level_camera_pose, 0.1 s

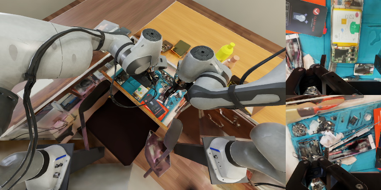R 202 637 262, 0 100 0, -80 0 -60, 80. L 43 639 335, 0 100 0, -77 0 64, 80. Camera 734, 3 93 35, 100 -3 0
R550659316500600500420500440080 L511660334500600500423500564080

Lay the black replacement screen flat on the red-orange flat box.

L510659333500600499423500564080
